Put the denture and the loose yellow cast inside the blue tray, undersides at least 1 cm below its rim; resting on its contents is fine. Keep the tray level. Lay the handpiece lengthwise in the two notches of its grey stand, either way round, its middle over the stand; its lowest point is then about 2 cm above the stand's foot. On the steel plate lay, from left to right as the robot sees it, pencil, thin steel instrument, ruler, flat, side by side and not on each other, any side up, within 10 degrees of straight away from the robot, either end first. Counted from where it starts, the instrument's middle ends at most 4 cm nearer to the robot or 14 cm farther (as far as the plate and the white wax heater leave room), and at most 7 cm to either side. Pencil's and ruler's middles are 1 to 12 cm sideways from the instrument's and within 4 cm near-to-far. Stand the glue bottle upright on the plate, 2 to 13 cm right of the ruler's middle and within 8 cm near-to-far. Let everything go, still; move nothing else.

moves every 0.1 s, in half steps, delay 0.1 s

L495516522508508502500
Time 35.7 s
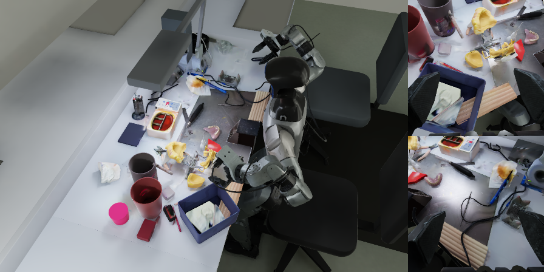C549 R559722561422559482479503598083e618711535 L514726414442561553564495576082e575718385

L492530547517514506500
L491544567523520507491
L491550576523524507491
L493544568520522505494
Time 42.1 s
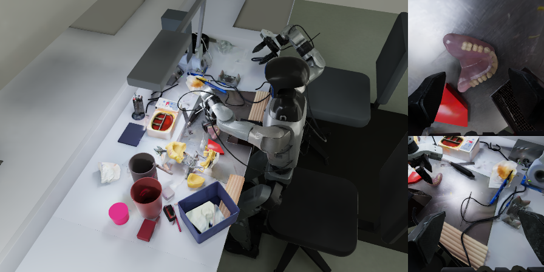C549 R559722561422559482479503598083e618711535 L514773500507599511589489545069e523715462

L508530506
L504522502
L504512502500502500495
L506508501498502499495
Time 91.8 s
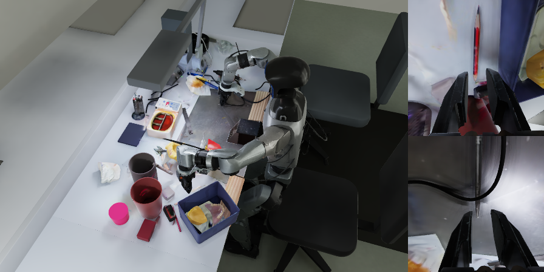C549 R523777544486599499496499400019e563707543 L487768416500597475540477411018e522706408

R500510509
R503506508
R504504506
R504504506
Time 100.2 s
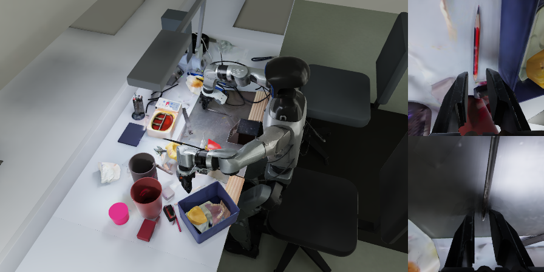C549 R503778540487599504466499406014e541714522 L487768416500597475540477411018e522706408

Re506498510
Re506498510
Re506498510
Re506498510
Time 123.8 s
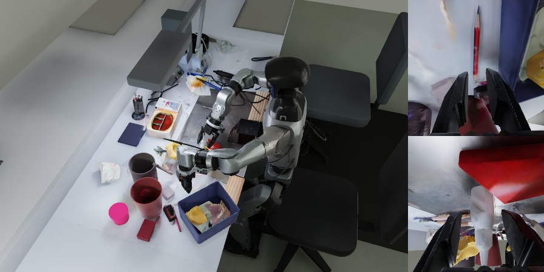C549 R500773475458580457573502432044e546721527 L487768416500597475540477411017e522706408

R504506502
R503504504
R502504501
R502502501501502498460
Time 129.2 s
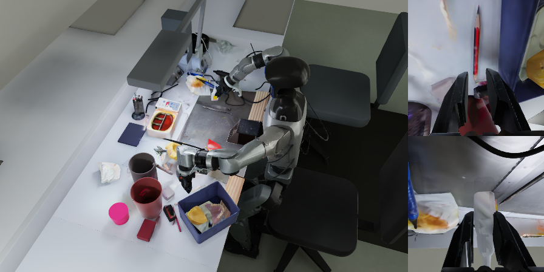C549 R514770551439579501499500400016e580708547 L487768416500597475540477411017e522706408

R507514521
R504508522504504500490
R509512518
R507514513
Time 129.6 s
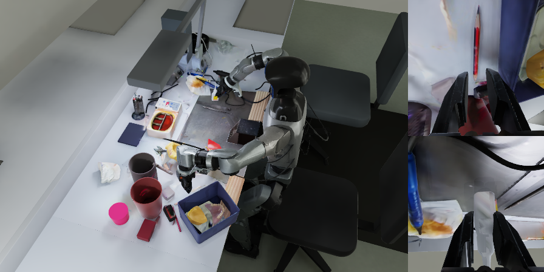C549 R514772553439580501498500400016e580710547 L487768416500597475540477411017e522706408

R508514511
R509514509
R510512512
R509510509
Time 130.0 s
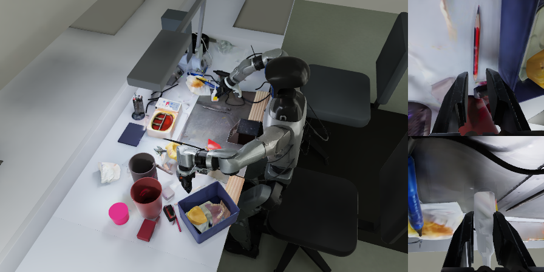C549 R514773554439579501498500400016e580711547 L487768416500597475540477411017e522706408

R509510509
R510510507500502496523
R511508510502502496523
R510508507502502496518
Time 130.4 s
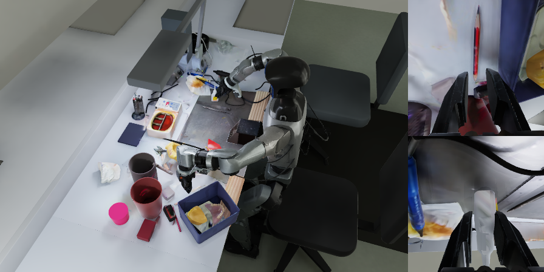C549 R514773554439579502497500400027e580711547 L487768416500597475540477411017e522706408

R507506504
R505502503
hold
hold
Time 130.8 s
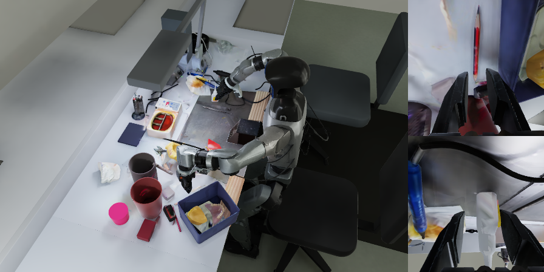C549 R515774555440580502497500400037e580711547 L487768416500597475540477411017e522706408

hold
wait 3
R511494496500500500508 L504526493
R521486493500500500508 L509550487
R540470491499500502510 L509560482
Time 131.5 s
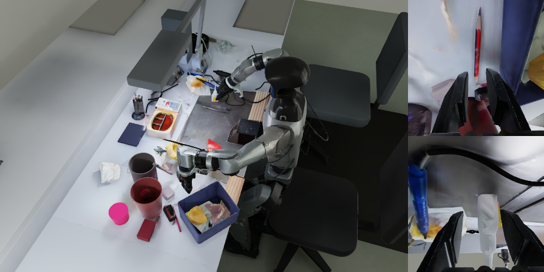C549 R517774555441581503497502400042e582709547 L487770416500597476541478411017e522706408

R551458488496498503506 L507554486
R535464488 L502534492
R528460489496498504507 L499518493
R532452498496498503506 L498510495
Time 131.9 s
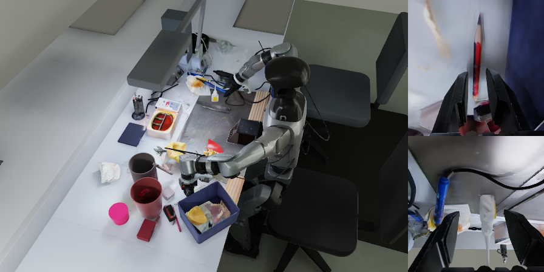C549 R525768555441581504497502400051e589701546 L488778414500597476540478411017e522710408

R542442510 L501510494
R536442509496498503505 L503508495
R530446511496498503505 L503506495
R521462511 L503506495
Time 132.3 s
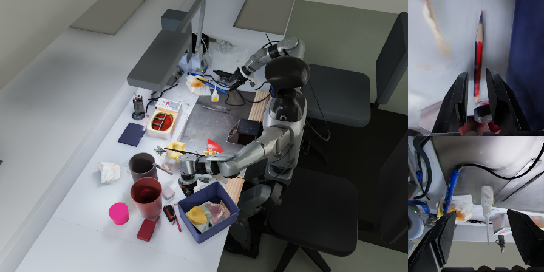C549 R532758558441580504497502400058e594693542 L488778414500597476540478411017e522710408

R510484503 L504506493498500499483
L503506495498500499483
L504506496498500499493
L504504496498500499494
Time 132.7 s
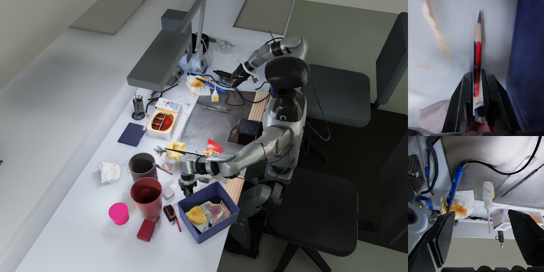C549 R534755558440580503498502400060e595690540 L488779414499597476541478411007e522710408

L504504496498500499494
L503488499
L502474501
L500466504
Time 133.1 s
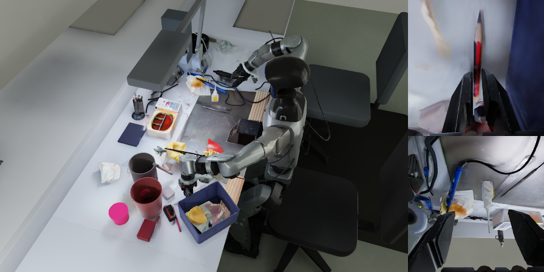C549 R534755558440580502498501400060e595690540 L488778414499597474540477411007e522710408

L498472508
L498476508
L496476507
L496474509
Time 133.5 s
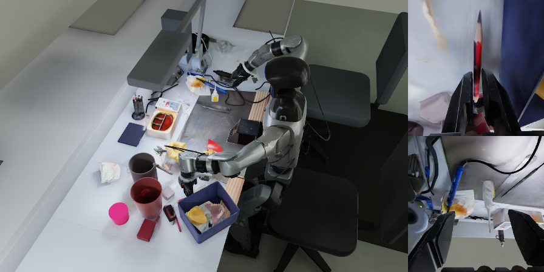C549 R534754558440580503497501400060e595690540 L488774414500596473540476412007e522708407

L496478509
L496480507
L496480507
L496480507
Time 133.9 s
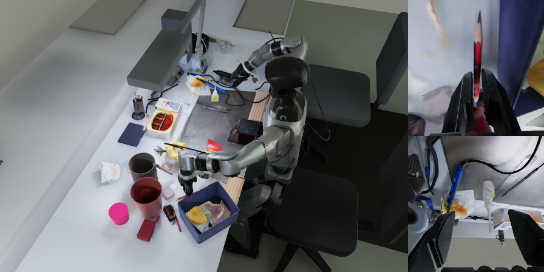C549 R534754558440580503497501400060e595690540 L488772414500596473540475412007e523707407

L496480507
L496486507
L496490507
L496492507
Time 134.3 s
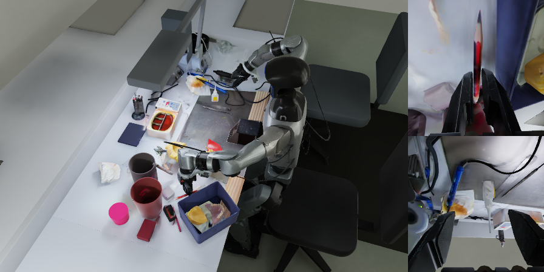C549 R534755558440580503497501400060e595690540 L488770414500596473540475412007e523706407

L496492507
L496492507
L497494505
L499496502
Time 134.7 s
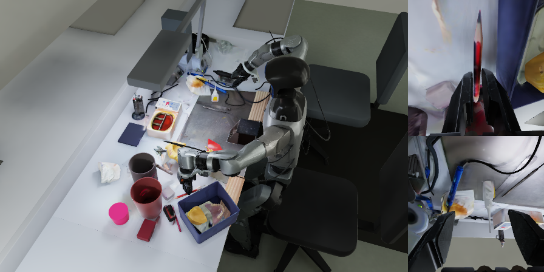C549 R534755558440580503497501400060e595690540 L487769415500597474540476412007e523706407

hold
hold
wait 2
L504478522506506501494
L511458546513512502494
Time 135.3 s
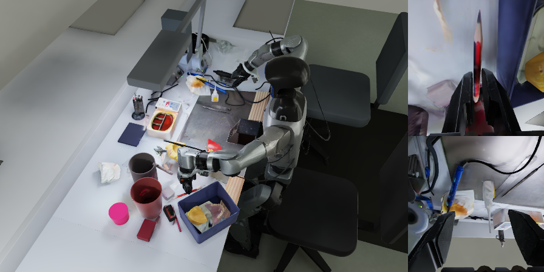C549 R534755558440580503497501400060e595690540 L487768415499597475540477411007e523705407

L519432574521520502494
L526418591528524503494
L529416606530528502494
L533422613529528501494
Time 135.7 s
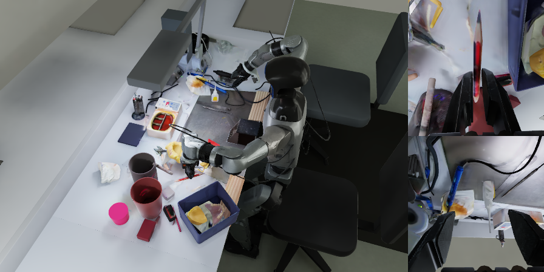C549 R534755558440580503497501400060e595690540 L490756428495599488530490405007e525701406

L530446605522526500494
L528464595517522502494
L526476587514520503494
L517484564510514503494
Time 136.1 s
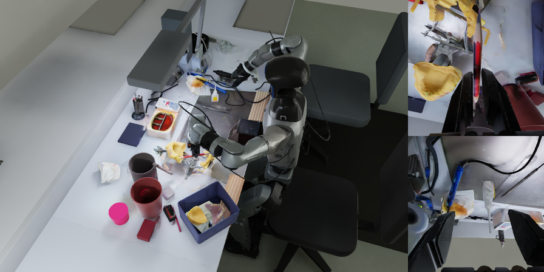C549 R534755558440580503497501400060e595690540 L494747445493600501516502401007e524697408

L516492566510514503494
L520498572510514503494
L524500586509518504494
L516500566507512504494e489484535
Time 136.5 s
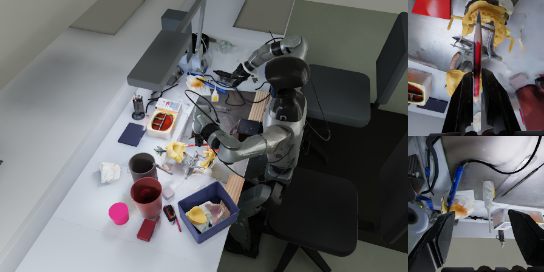C549 R534755558440580503497501400060e595690540 L498745456492599506506507400007e522696413

L514506565505510503494e487486540
L516516566504510502494
L523524579504514502494
L515518559504510504494
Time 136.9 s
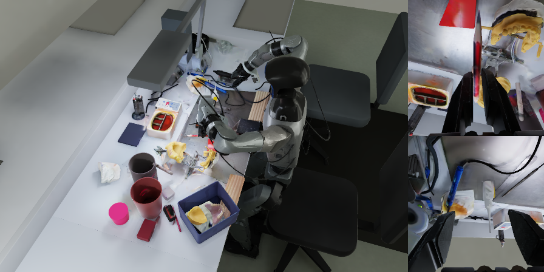C549 R534755558440580503497501400060e595690540 L501747469491599510498510401007e519694420

L512518560504508504494
L513522567507510504494
L518528581507514504494
L508518560507508504494
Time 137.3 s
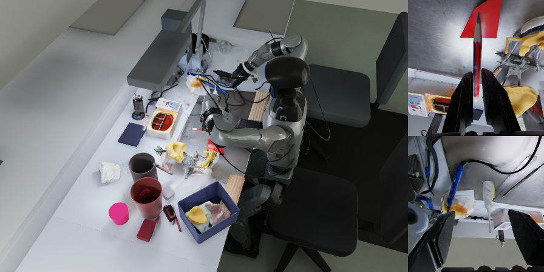C549 R534755558440580503497501400060e595690540 L505750478491599512491511401007e517695428

L506520559507506504494
L508526564508508502494
L512534578509510500494
L503524560508508502494e496534543
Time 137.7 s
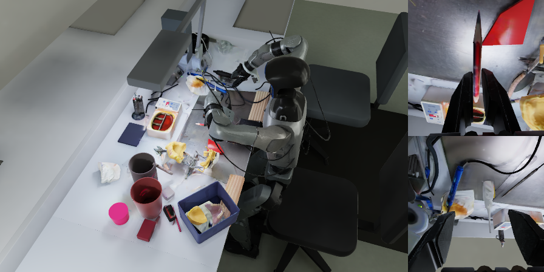C549 R534755558440580503497501400060e595690540 L508756491491598516484514402007e516699438

L504526558511506501494e498538539
L504530563511508501494
L511536575512510499494
L504526558509508500494
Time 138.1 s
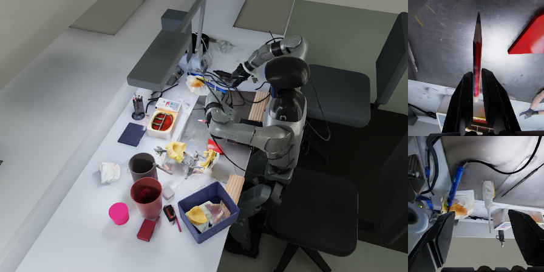C549 R534755558440580503497501400060e595690540 L511762501493598520479518404007e516705446

L501528556510506498494
L503532557510506498494
L506536559510508498494
L501530547507506499494
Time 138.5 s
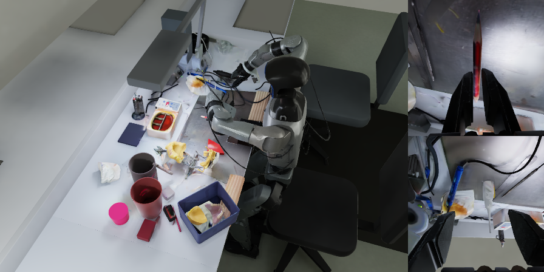C549 R534755558440580503497501400060e595690540 L513768512496597526474524406007e519710455

L498520530504504500494
L495522520
L496524512502500501494
L501526512
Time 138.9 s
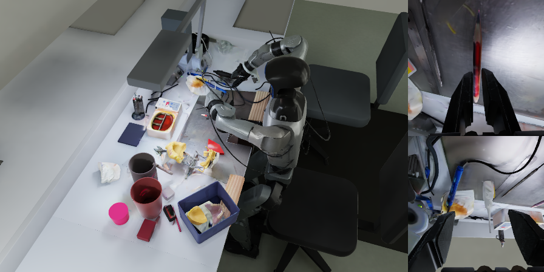C549 R534755558440580503497501400060e595690540 L513772517498596528472527408007e522714461

L496522507502502501494
L498518508
L499518506
L499516506
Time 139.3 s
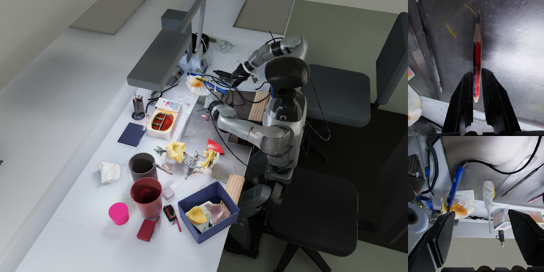C549 R534755558440580503497501400060e595690540 L513775519498596530472528408007e524717463

L499516502
L497516501
L498512499
L498508499
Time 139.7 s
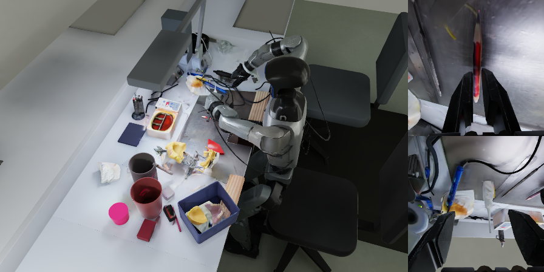C549 R534755558440580503497501400060e595690540 L513777519499595530472528408007e526718464

L499504497
L501504498
L501504498499502502522
L498504499501500503522
